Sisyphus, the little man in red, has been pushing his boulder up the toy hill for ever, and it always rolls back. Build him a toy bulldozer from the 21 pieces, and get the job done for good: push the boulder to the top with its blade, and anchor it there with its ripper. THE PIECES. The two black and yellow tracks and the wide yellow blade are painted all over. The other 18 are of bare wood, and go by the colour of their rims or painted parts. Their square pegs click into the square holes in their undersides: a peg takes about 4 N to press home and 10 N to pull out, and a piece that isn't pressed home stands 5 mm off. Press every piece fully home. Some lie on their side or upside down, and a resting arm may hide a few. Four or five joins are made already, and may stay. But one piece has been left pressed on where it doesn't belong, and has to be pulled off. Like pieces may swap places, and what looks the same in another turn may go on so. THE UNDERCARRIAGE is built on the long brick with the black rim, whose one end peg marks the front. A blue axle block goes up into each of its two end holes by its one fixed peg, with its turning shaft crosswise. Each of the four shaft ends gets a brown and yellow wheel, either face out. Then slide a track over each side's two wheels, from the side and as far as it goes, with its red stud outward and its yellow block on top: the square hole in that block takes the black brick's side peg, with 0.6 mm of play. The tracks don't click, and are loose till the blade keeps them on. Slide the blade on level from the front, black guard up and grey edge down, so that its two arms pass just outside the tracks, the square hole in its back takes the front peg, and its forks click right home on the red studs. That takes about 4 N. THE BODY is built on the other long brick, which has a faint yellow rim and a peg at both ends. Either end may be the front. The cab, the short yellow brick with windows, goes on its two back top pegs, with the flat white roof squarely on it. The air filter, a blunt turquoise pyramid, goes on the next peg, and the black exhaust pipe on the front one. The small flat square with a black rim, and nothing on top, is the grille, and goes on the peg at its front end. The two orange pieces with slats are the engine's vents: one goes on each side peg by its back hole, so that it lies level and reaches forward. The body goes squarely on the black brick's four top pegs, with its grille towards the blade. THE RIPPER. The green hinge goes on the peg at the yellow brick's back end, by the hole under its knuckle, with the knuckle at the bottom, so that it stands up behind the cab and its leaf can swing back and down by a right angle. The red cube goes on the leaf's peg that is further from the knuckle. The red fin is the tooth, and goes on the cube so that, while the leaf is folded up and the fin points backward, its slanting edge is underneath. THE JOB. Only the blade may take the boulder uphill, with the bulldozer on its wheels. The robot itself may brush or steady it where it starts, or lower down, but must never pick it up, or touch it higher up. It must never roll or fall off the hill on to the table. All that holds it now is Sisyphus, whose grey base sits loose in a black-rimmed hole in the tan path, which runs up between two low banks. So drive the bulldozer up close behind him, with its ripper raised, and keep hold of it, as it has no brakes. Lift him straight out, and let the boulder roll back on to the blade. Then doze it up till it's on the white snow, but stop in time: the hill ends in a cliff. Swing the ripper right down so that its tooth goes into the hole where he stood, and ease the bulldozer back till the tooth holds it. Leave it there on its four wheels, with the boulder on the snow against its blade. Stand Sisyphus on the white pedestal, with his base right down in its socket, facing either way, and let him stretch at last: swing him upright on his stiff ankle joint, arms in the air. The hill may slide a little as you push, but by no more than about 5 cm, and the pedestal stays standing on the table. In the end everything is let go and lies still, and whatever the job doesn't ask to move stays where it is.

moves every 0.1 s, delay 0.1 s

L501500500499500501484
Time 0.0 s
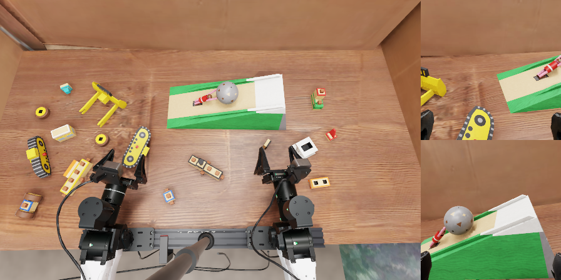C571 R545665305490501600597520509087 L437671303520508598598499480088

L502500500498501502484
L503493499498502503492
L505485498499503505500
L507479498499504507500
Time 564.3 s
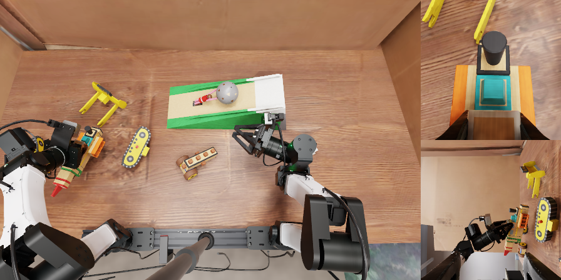C571 R514662316409499540499600500044 L393684312513581556596504471031

L501517490518522490490
L508523495514517491490
L515527498509512491490
L521528499505509491490
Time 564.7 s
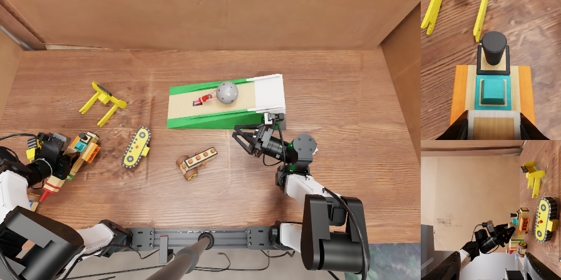C571 R514662316409499540499600500044 L387687309525573563590507457031

L522527495502506489490
L521526493500504489490
L520524493499502489490
L520524492498502489490
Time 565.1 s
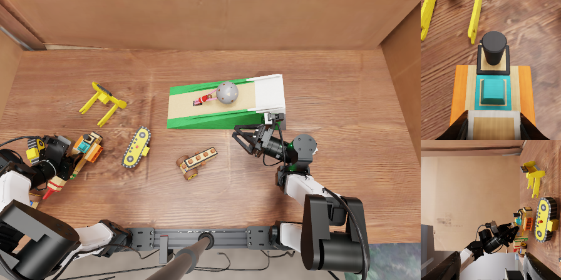C571 R514662316409499540499600500044 L388691310527571564588509453031

L520525492497501488490
L520522492497501489490
L520522491497501489490
L519523491496501489490
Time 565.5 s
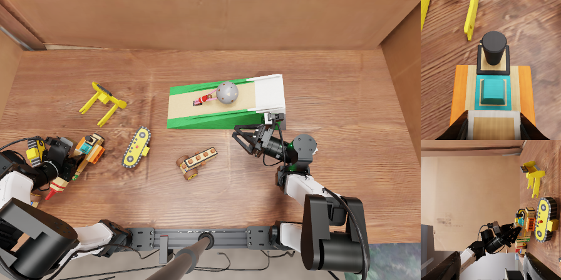C571 R514662316409499540499600500044 L388694309528572564588508452031

L519523491496501490490
L518521491496501490490
L518519491497501490490
L518518492497501490490
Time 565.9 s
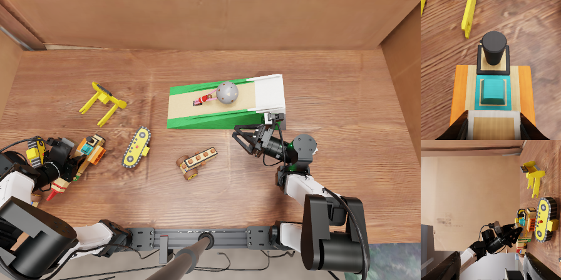C571 R514662316409499540499600500044 L388695309528572563588508452031

L518518492497501490490
L518518492497501490490
L518518492497501490490
L518518492497501490490
L515513494498501491490
L510505498500501495490
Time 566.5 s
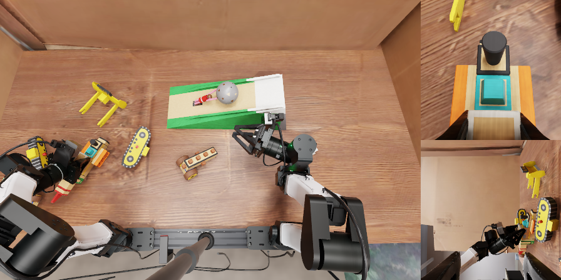C571 R514662316409499540499600500044 L391698307532572561588502452031

L506502499501501497490
L506501499
L505501499
L505501499
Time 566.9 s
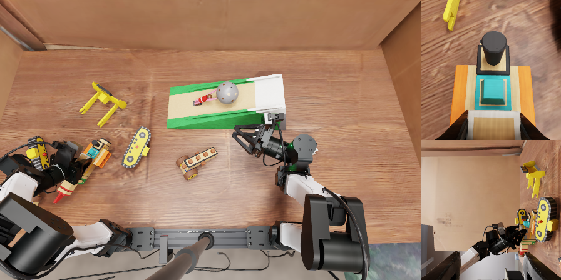C571 R514662316409499540499600500044 L392699307533572561588500452031

L505501499
L505501499
L505501500
L504501500
L503501500
L503501500
L503501500
L503501500
L503501500
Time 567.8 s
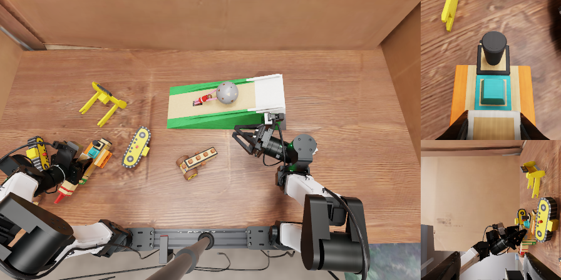C571 R514662316409499540499600500044 L392699307534571561588500452031

L502500500
L502500500
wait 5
L501501500500500499522
L501500500500500499522
L498495499500500501518
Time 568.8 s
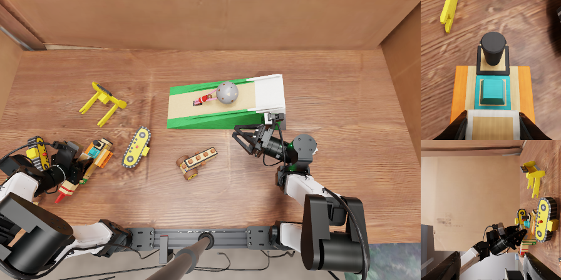C571 R514662316409499540499600500044 L393699307535570562587499451042

L494491498500500503500
L490487495501500505500
L485482494501499506500
L481477493502499508500
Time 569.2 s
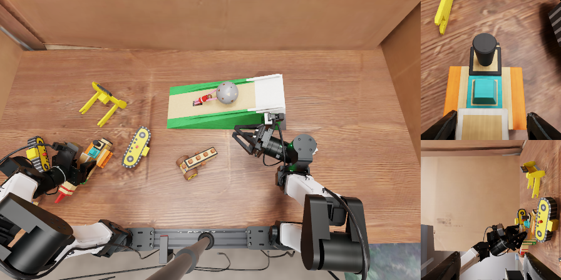C571 R514662316409499540499600500044 L394698305537569561587496451051

L479474492503500509500
L479473491502500509500
L479474490502501510500
L477475491501500510500
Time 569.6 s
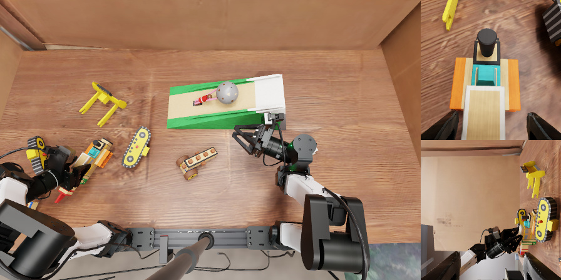C571 R514662316409499540499600500044 L391693302537569562588496452051

L475478491499500510500
L471478491495499510500
L467480490492499510500
L458478485487497512500
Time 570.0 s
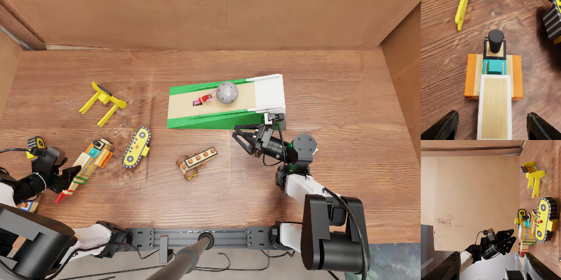C571 R514662316409499540499600500044 L387687299535571562588497453051

L452477480482495513500
L449474474479494514521
L449472470477494515521
L451480465476494514510
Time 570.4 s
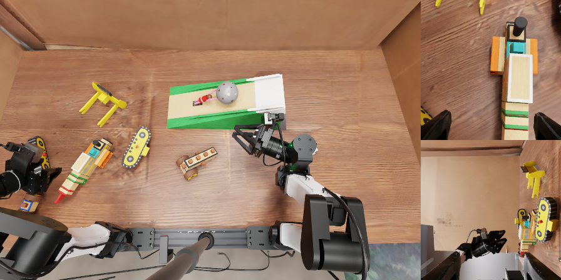C571 R514662316409499540499600500044 L375677295527581553590498457067

L452489462475494514500
L465498469480495511500
L467509469481495510500
L467516468481495509500
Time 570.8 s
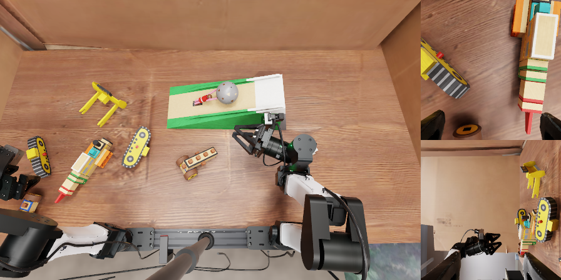C571 R514662316409499540499600500044 L364673287517590539592499462071

L466517469482495508500
L464518467481495509500
L462517465480495510500
L464515466481495510500
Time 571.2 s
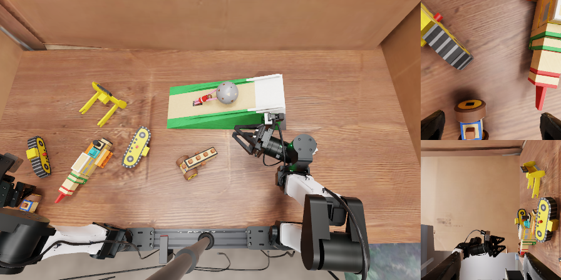C571 R514662316409499540499600500044 L357680280513595527594497466071

L468515467482495509500
L472513469483496508500
L475512471484496507500
L480509476486497506500
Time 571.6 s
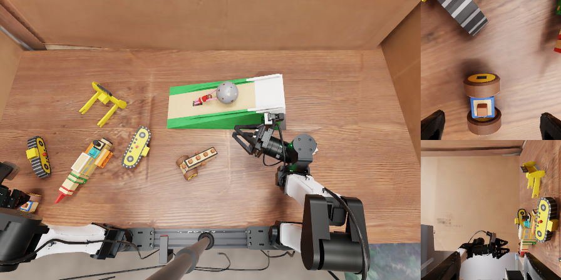C571 R514662316409499540499600500044 L350686273507599515595498469071

L484508479489497505500
L487509482490497504500
L490511483491497503500
L493513484491498502500
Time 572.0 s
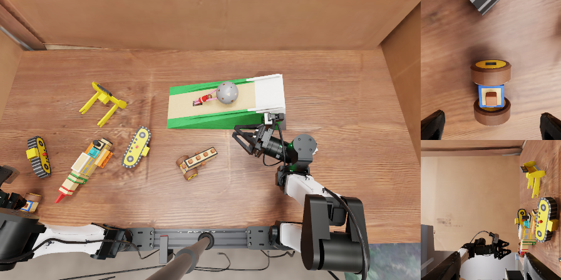C571 R514662316409499540499600500044 L346688271503599511596500471071

L496512484491498501500
L496512485492498501500
L497513486492498501500
L497513486493498500500
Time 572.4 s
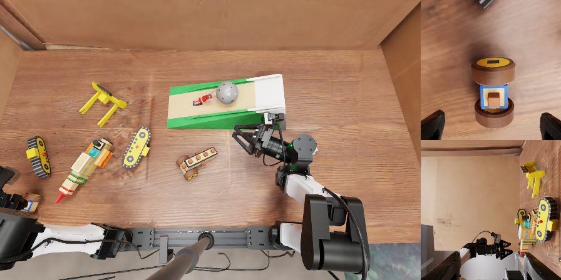C571 R514662316409499540499600500044 L346691270503600509596500471071

L498510486493498500500
L497506487493498501500
L497504488493498501500
L496504488493498501500
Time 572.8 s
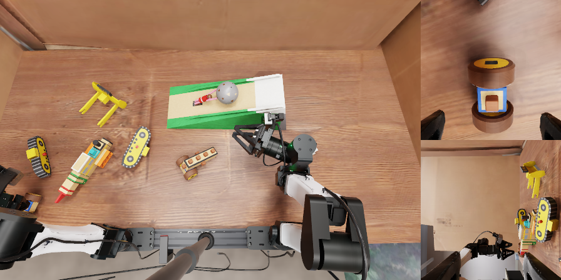C571 R514662316409499540499600500044 L346693269504600508596499471071

L496504488493498501500
L496504488493498501500
L496503488494498502500
L496503488494498502500
L497503488494498501500
L497502488494498501500
L497502488494498501500
L497502488494498501500
L497502488494498501500
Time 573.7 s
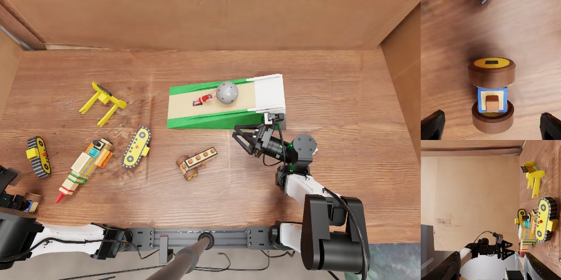C571 R514662316409499540499600500044 L346693269503600508596499471071

L497502490494498501500
L498502493496499501500
L499501496
L500501498
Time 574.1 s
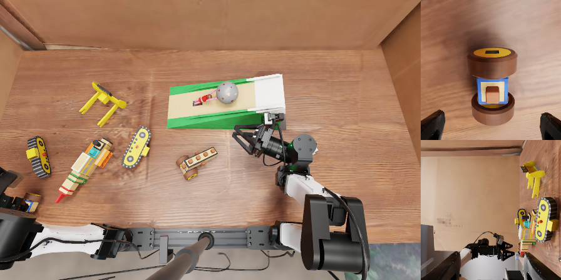C571 R514662316409499540499600500044 L345694267502600504596499472072

L500501498
L500501498
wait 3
L500504499
L500507500498499500500
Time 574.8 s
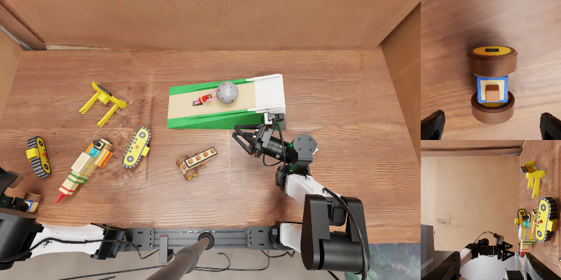C571 R514662316409499540499600500044 L345694267502600503596499472072

L500511500
L500514500498498501500
L501519501497498501500
L501520502497498501500
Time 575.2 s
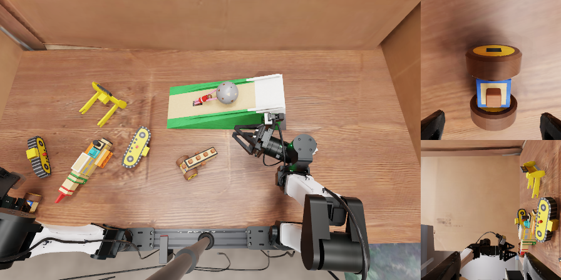C571 R514662316409499540499600500044 L345697266501600502597500474072

L501516501497499500500
L502513503
L501511504
L501511505
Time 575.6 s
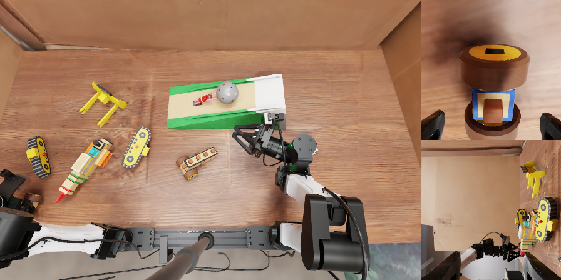C571 R514662316409499540499600500044 L344702265500600500597500476072

L502508504
L502508505
L501508505
L501510505
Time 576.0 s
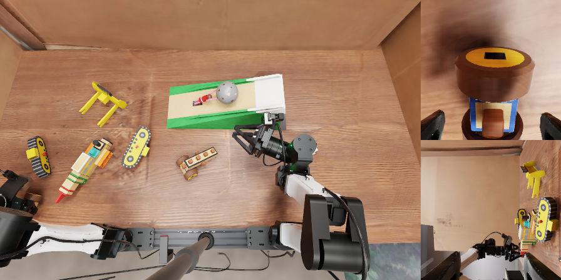C571 R514662316409499540499600500044 L344705265500600499597500476072

L502510505
L502507505
L502504505
L501502505
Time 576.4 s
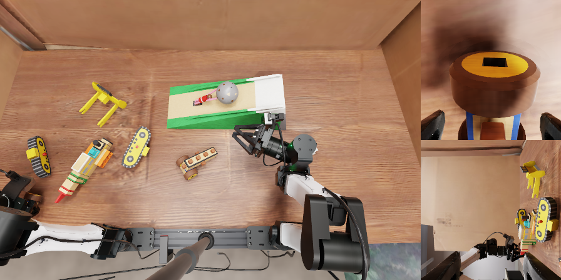C571 R514662316409499540499600500044 L345708265500600499597499476072

L501501505
L501501505
L501501505
L501501505
L501501505
L501501504
L500501502
hold
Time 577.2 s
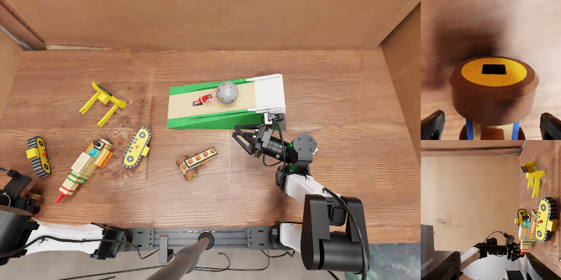C571 R514662316409499540499600500044 L345708266500600499597499475072

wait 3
L500500502
L501500504
L501500503
hold
hold
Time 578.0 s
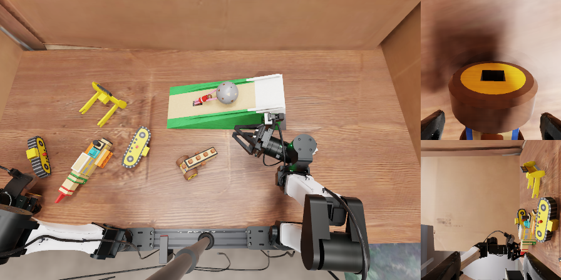C571 R514662316409499540499600500044 L345708267500600499597499475072

L500500499
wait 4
L500500499500500500460
L500500499500500500460
L500500499500500500460
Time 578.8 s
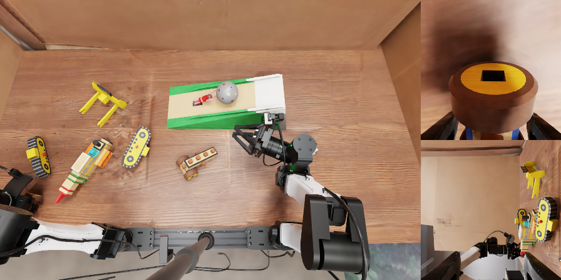C571 R514662316409499540499600500044 L345708267500600499597499475042

L500500500500500500468
L500500500500500500470
L500500500500500500471
R497493503504501499540 L497493500501500502471
